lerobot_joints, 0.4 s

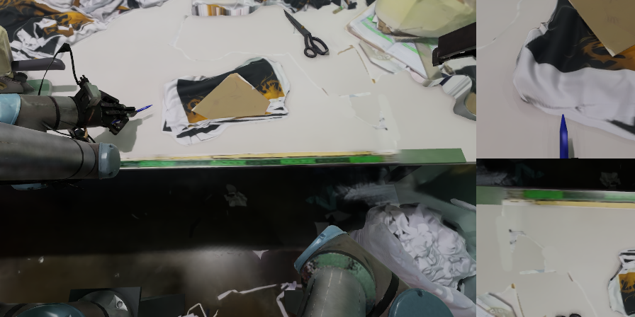R joints 45 -128 111 -95 -70 -40, 373 -354 420, 49 0 -87, 0 100 0, 88. L joints 89 -64 133 -194 -122 -125, 537 280 55, 47 -53 -71, -86 -47 -21, 7. Camera 74 -3 733, 41 -2 -91, -4 -100 1
{"right_j1.pos": 45.5, "right_j2.pos": -127.5, "right_j3.pos": 111.2, "right_j4.pos": -94.7, "right_j5.pos": -70.2, "right_j6.pos": -40.2, "right_grip.pos": 100, "left_j1.pos": 88.7, "left_j2.pos": -63.8, "left_j3.pos": 133.0, "left_j4.pos": -193.5, "left_j5.pos": -121.7, "left_j6.pos": -124.9, "left_grip.pos": 8}

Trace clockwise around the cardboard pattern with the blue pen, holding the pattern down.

{"right_j1.pos": 45.5, "right_j2.pos": -127.5, "right_j3.pos": 111.2, "right_j4.pos": -94.7, "right_j5.pos": -70.2, "right_j6.pos": -40.2, "right_grip.pos": 100, "left_j1.pos": 85.6, "left_j2.pos": -67.5, "left_j3.pos": 132.4, "left_j4.pos": -190.0, "left_j5.pos": -120.7, "left_j6.pos": -110.9, "left_grip.pos": 0}
